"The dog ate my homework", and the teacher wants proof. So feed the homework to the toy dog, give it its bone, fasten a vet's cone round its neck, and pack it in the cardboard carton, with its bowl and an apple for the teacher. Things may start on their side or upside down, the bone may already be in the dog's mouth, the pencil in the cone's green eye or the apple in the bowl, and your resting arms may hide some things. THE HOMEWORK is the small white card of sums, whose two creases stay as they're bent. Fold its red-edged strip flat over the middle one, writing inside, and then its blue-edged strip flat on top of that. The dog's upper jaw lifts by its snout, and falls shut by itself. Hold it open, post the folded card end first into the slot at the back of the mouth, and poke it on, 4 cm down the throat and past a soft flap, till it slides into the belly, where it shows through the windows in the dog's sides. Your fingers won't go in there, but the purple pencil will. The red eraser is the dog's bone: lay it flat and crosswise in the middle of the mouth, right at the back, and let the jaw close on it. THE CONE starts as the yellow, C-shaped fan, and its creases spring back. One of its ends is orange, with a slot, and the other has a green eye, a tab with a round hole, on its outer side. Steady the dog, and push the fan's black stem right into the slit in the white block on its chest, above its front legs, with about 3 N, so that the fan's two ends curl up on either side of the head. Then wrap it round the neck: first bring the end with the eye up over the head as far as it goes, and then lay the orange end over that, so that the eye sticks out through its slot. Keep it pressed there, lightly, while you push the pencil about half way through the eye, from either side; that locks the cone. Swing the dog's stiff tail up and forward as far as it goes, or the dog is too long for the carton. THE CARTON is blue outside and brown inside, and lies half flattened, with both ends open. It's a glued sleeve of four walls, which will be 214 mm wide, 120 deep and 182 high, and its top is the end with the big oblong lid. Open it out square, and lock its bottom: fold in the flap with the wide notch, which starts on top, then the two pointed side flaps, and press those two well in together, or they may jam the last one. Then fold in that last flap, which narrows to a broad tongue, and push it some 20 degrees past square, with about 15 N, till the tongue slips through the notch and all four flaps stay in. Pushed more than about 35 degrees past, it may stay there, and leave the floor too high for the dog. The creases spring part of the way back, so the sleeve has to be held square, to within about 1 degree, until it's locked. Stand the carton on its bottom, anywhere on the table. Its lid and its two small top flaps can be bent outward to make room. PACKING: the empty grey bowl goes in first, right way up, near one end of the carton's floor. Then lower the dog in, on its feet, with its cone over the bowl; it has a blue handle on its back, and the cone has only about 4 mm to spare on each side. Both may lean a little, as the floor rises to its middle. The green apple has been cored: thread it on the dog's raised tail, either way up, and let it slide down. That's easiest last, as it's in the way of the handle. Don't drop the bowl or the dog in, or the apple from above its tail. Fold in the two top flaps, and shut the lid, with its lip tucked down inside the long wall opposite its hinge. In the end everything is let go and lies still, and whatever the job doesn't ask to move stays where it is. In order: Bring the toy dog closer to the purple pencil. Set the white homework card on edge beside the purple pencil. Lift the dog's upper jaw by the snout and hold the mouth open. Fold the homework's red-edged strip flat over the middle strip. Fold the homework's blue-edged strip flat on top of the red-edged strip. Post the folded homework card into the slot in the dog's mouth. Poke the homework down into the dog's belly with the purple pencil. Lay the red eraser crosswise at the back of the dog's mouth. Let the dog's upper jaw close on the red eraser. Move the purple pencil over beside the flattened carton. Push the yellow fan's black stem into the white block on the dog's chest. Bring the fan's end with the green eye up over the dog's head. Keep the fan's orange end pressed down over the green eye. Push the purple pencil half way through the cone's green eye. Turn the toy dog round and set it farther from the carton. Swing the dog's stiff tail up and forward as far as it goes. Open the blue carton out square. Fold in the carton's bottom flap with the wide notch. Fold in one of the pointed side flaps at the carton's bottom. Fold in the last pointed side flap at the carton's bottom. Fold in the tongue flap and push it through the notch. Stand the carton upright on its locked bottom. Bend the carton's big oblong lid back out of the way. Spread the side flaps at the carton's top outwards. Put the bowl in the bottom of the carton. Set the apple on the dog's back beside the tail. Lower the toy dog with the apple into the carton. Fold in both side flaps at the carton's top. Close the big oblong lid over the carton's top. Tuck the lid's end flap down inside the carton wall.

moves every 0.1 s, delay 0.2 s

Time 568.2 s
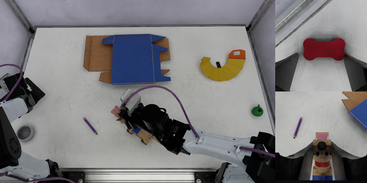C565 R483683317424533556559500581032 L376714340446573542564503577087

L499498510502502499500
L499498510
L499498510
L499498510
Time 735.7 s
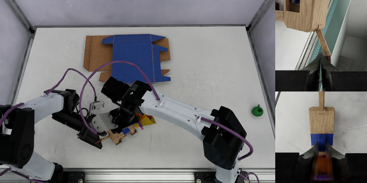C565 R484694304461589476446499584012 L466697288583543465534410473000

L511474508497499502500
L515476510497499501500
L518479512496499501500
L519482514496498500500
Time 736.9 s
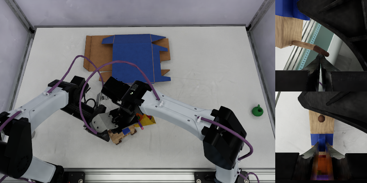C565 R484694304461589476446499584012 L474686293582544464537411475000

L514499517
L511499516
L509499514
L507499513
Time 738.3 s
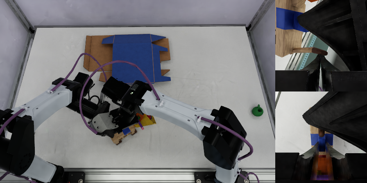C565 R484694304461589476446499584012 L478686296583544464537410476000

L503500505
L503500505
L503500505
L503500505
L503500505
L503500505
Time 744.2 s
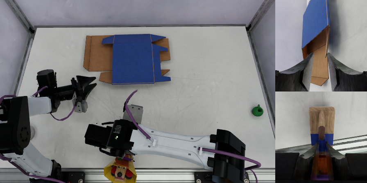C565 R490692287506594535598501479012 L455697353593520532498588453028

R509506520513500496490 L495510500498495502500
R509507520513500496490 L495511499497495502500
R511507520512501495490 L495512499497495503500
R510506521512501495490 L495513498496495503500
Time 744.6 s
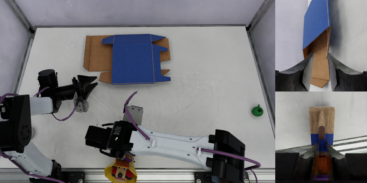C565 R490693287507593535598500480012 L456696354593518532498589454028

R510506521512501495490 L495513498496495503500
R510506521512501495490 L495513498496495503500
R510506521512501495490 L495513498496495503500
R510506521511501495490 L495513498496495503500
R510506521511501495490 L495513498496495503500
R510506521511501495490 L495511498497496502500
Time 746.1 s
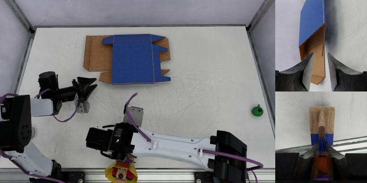C565 R490693286506593536598501481012 L455699353591521535498587451028

R509506521511501495490
R509506521511501495490
R509506521511501495490
R509506521511501495490
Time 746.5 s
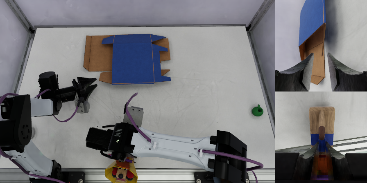C565 R490693286506593536598501481012 L455699353591521535499587451028

R508506518511501495490 L503502503500501500500
R506506514511501495490 L507505507
R505505511511501495490 L512506510500502500500
R503505508511501495490 L516504513
R502505506510501495490 L518498516503502500500
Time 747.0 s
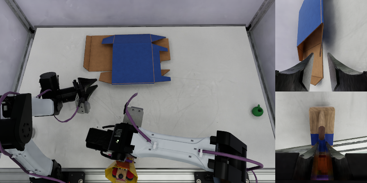C565 R490693286506593537598501481012 L456702353591522535498586450028

R500504504509501495490 L518494519505500500500
R500503505507501496490 L513491518505500500500
R499502504506501497490 L512492517505499500500
R499502503505501498490 L510492516505499500500
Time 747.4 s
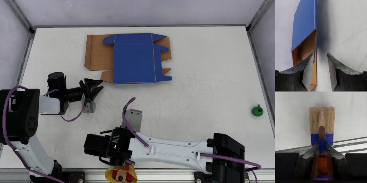C565 R490694285508591541598500481012 L462705354592523532497585448028

R498501502505501498490 L510493516505499500500
R498501501505501498490 L510492514504499500500
R498501502504501498490 L509491515504499500500
R498500503503501499490 L509491515504499500500
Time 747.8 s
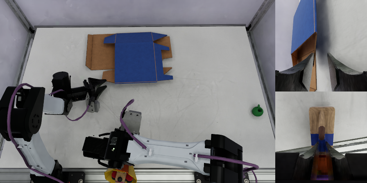C565 R490694285509590543598500481012 L464706355592523532497585448028

R499500503503500499490 L509492515505499500500
R499500503503500499490 L507492513505499500500
R499500503503500499490 L504491512505499500500
R499500503503500499490 L502489512505499500500
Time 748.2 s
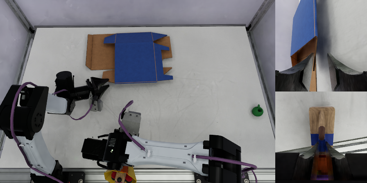C565 R490694284509590544598499480012 L467707357592523532497585448028

R499500503503500499490 L501489511504500500500
R499500503503500499490 L501490511504500500500
R499500503 L501490510504500500500
R499500503 L501490510504500500500
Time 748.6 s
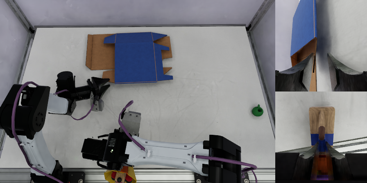C565 R490694284509589544598499480012 L467707357592523533497586449028

R499500503 L501491509504500500500
R500500503 L501491509504500500500
R500500503 L501491509504500500500
R500500503 L501491509504500500500
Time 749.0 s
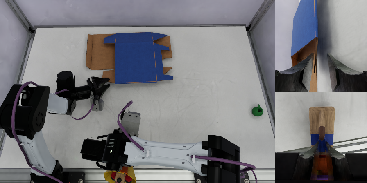C565 R489694284510589544598499480012 L467707357592523533497586449028

R500500503 L501491509504500500500
R500500503 L501492508503500500500
R500500503 L501494506
R500500503 L501497503
R500500503 L501498501
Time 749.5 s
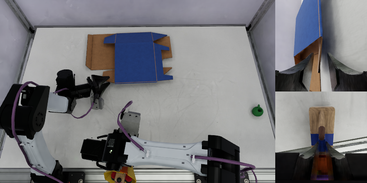C565 R489694284510589544598499480012 L468705359592522533497587451028

R500500503
R500500503
R501500503
R501500503
R501500503
R501500503
R501500503
R501500502
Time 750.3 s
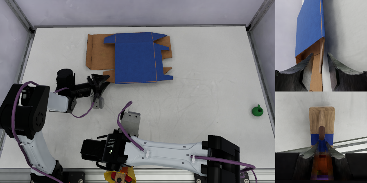C565 R489694284510589544598499480012 L468705360592522534497587451028

R501500502
R501500502
R501500503
R501500503
R501500502
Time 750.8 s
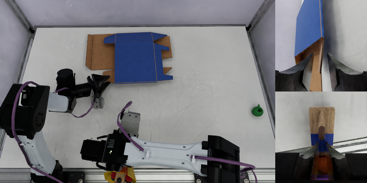C565 R489694284510589544598499481012 L468705360592522533497587451028

R501500502501501499525 L503499501503500500487
R501500502501501499525 L506500502505499500487
R500490499501500500522 L509500504506499500491
R501478493 L510502504507498499500
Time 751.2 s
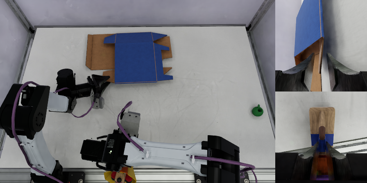C565 R489694285510589545598499480023 L468705360592522533497587451020

R501465488 L509506504504498499500
R506459485 L509507505503498499500
R512457485497500500500 L509506505
R517460486497500501500 L508505505
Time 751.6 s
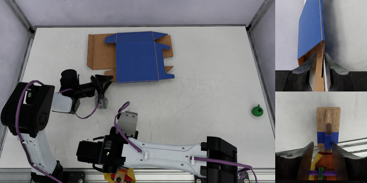C565 R486690284507588548598503480035 L472705361592521535497590456015

R523465487497500501500 L506505505
R524464488497500503500 L505505505
R522464489498500505500 L505505505
R520467490498499505500 L505506504
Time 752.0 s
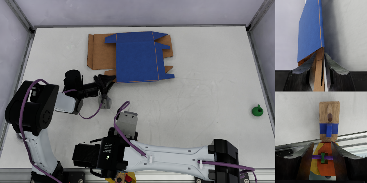C565 R486682282505588548598505480035 L475705361591520535497590457015

R519474491497499503500 L504506503
R519481492497499501500 L503505503
R519484492 L502505502
R519484492497499500500 L501504502
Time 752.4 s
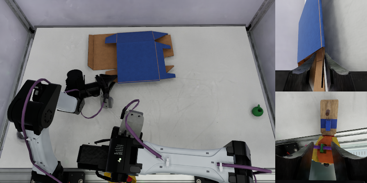C565 R487675280498587549597513480035 L476706362591520536497590457015

R519482492497499501500 L500504501
R519482492497499502500 L500504501
R519484493 L500504501
R518489493497499499500 L500504501
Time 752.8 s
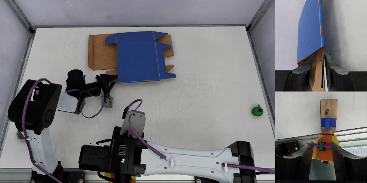C565 R488673280497587549597515480035 L476706362591520536497590457015

R517494493497499498500 L500504501
R516496493497499497500 L500504501
R517496494497499497500 L500503501
R516496494497499497500
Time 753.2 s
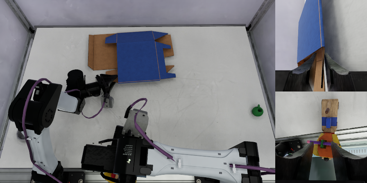C565 R488670280494587549596518480035 L476706362591520536497590457015

R517496494497499497500
R517495494497499497500
R517495494497499497500
R516495494497499497500
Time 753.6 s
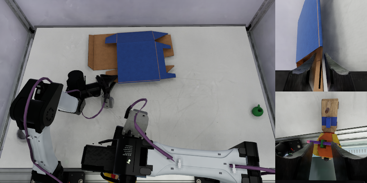C565 R488670279494587549596518480035 L476707363591520536498590457015

R516495494497499497500
R517495495497499497500
R516495495497499497500
R516495495497499497500
R516495494497499497500
R516495494497499497500
R516495495497499497500
R516495495497499497500
R517495495497499497500
R516495495497499497500
R516495495497499497500
R516495495497499497500
R516495494497499497500
R516495494497499497500
R515495495497499497500
R513496495497499498500
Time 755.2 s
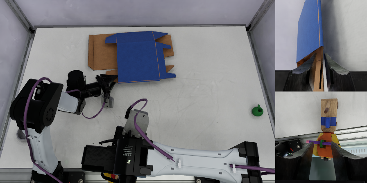C565 R489670279495587549596517480035 L476707363591520536498590457015

R512496495497499498500
R512496495497499498500
R512496495497499498500
R511496495497499499500 L502501499500499500500
R511496495497499499500 L503501498501497500500
R511496495497499499500 L505502498501497500500
R511496495497499499500 L505503498500497500500
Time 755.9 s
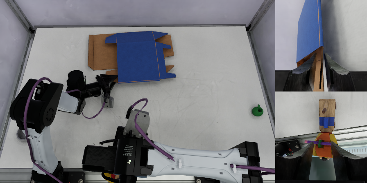C565 R490670279496587549597516480035 L477707363591519537498590457015

R510496495497499499500 L504505498
R510496495497499499500 L504505498
R509496495497499499500 L504506499
R508498496497499498500 L505505499
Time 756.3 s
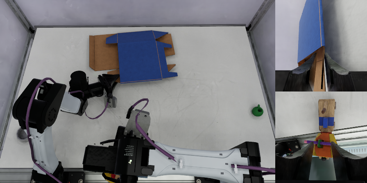C565 R490670279496587549597516480035 L479706363590519539499591458015

R508499496497499498500 L503503500
R507499496497499498500 L502501501
R507499496497499499500
R507499496497499499500
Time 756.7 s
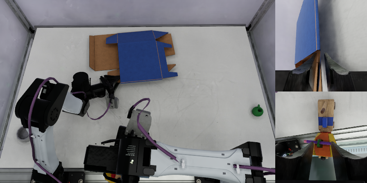C565 R491670279496587549597516480035 L480708363590520539498590457015

R506499496497499499500
R506498496497499499500
R506498496497499499500
R506498496497499499500
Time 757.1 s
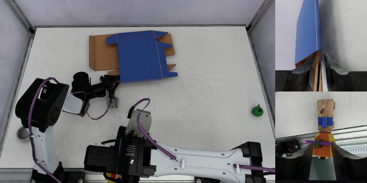C565 R491670279496587549597516480035 L480708363590520539499590457015

R506498496497499499500
R506498496497499499500
R505498496497499499500
R504499496
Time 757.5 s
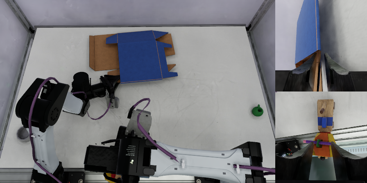C565 R491670279496587549597516480035 L480708363590520539499590457015

R503500497
R501501498
hold
hold
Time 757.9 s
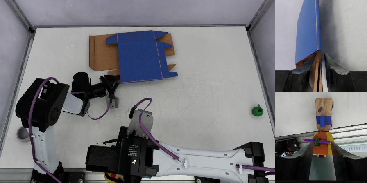C565 R492669278496588548597515480035 L480708363590520539499590457015

L500500501500501501500
L500501503500503501500
L500501504500504501500
L500504503499506502500
L502507499498506503500
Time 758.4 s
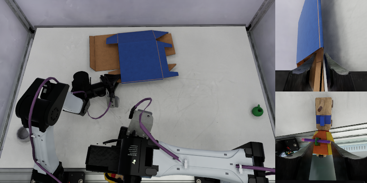C565 R492669278496588547597515480035 L481707364590519539499591458015

L502507497498506503500
L502507497498505502500
L503507496498505502500
L502507495498505502500
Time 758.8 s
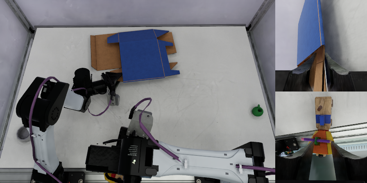C565 R492669278496588547597515480035 L482707366591520536497591458015

L501506495498504502500
L500506494499504501500
L500506494498503501500
L500506494498503501500
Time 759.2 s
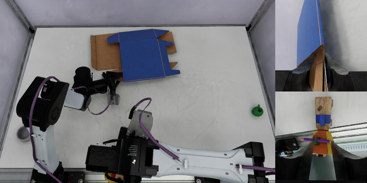C565 R492669278496588547597515480035 L483707366591521535495591458015

L500505494498503501500
L500505494498503501500
L500506494498503501500
L500505494498503501485
L500506494498503501485
L500505494498503501491
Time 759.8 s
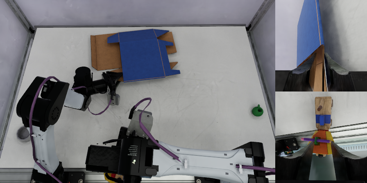C565 R492669278496588547597515480035 L483707366591521535495591459012

L500504495499503501500
L500504495499503501500
L500504495499503501500
L500504495499503501498
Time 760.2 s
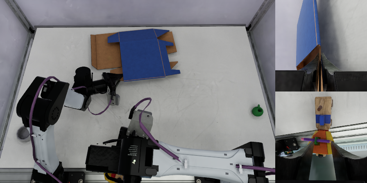C565 R492669278496588547597515480035 L483708366591521534495591458003

L500504495499503500498
L500504495499503500498
L500504495499503500498
L500503495499503500498
L500503495499503500498
L500503495499503500498
L500503495
L500497498493502499498
L499491501488501498498
L499486504480500497498
L497481505474499496498
L495479504470498495498
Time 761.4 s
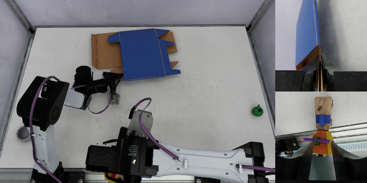C565 R492669278496588547597515480035 L483708367592522533495590456003

L494481503467498495498
L493487501465498495498
L493491500463499496498
L492492499462499496498
